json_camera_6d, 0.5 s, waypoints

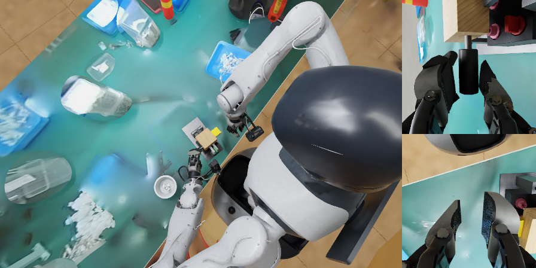R 170 -10 1014, 23 51 83, -80 58 -14, 23. L -21 88 1057, 7 -81 58, 30 57 76, 22. Camera 1179, 1 -20 -98
{"right": {"position": [0.170, -0.010, 1.014], "rotation": [0.551, 0.632, -0.546, -0.802, 0.581, -0.138], "gripper": 0.023}, "left": {"position": [-0.021, 0.088, 1.057], "rotation": [0.950, -0.121, -0.287, 0.303, 0.571, 0.763], "gripper": 0.022}}

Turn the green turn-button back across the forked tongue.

{"right": {"position": [0.171, -0.010, 1.014], "rotation": [0.550, 0.632, -0.545, -0.803, 0.580, -0.138], "gripper": 0.022}, "left": {"position": [-0.017, 0.100, 1.075], "rotation": [0.947, -0.132, -0.291, 0.313, 0.572, 0.758], "gripper": 0.009}}
